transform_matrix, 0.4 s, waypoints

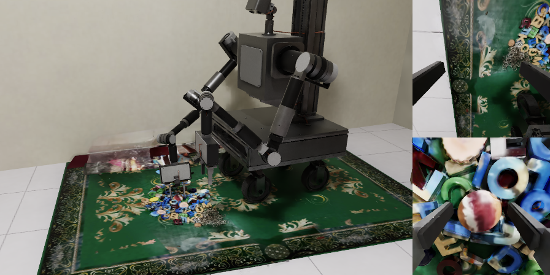R 475 10 28, -3 18 -98, 99 -11 -5, 59. L 465 407 317, 0 -2 -100, -4 -100 2, 82. Camera 904 1614 945, -32 -88 -34, -94 34 0
right matrix: 0.119 0.992 -0.031 0.475 0.977 -0.111 0.184 0.010 0.180 -0.052 -0.982 0.028; gripper: 0.059
left matrix: 0.999 -0.044 -0.004 0.465 -0.044 -0.999 -0.015 0.407 -0.003 0.015 -1.000 0.317; gripper: 0.082

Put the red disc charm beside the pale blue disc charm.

right matrix: 0.119 0.992 -0.034 0.475 0.977 -0.111 0.184 0.008 0.178 -0.055 -0.982 0.021
left matrix: 0.999 -0.044 -0.003 0.465 -0.044 -0.999 -0.015 0.407 -0.003 0.015 -1.000 0.318
